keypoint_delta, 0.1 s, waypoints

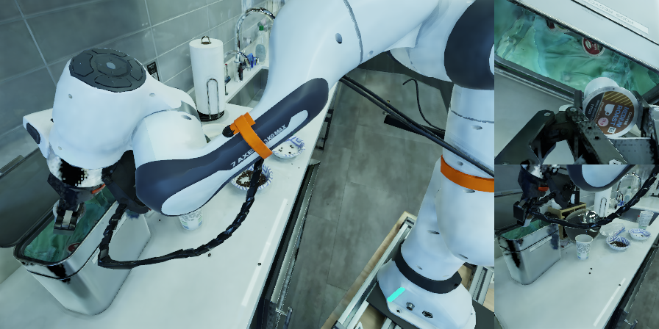R -329 390 322, -54 83 12, 14 23 -96, 50. Camera 650, 0 64 77, 100 0 0

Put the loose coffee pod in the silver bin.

R470522504518517469512502526
